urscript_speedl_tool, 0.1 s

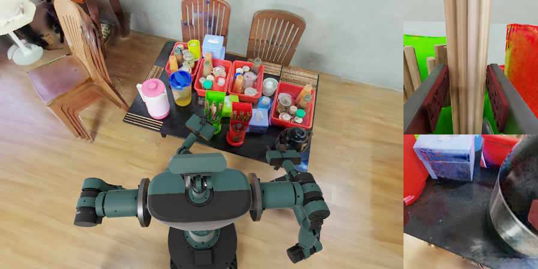R 393 1192 547, -4 59 80, 100 1 4, 86. L 49 1120 724, 60 -15 78, 79 2 -61, 27. Camera 1361, -1 88 47, 100 1 0

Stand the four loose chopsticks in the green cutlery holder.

speedl(in_tool([0.000, 0.000, 0.000, 0.00, 0.00, 0.00]), a=5) # right
rq_move(0) # right
speedl(in_tool([-0.070, -0.008, -0.007, 0.01, 0.05, -0.01]), a=5) # left
rq_move(183) # left
